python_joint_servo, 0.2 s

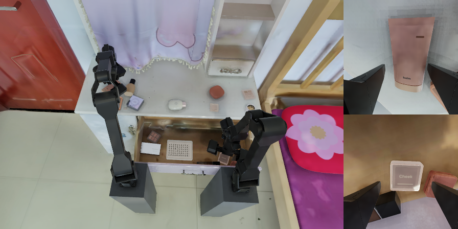R joints 10 103 20 -11 1 26, 152 -207 -108, -6 -3 -100, -28 -96 5, 74. L joints 15 131 106 -55 -15 56, 456 396 28, 11 29 -95, -63 -72 -29, 62. Camera -193 48 876, 51 2 -86, 4 -100 1
right.servo_j([0.174, 1.791, 0.355, -0.197, 0.020, 0.461])
right.gripper.move(0.074)
left.servo_j([0.257, 2.289, 1.852, -0.953, -0.256, 0.978])
left.gripper.move(0.062)

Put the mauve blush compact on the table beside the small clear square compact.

right.servo_j([0.179, 1.900, 0.345, -0.050, 0.025, 0.476])
left.servo_j([0.257, 2.290, 1.853, -0.953, -0.256, 0.978])
left.gripper.move(0.063)
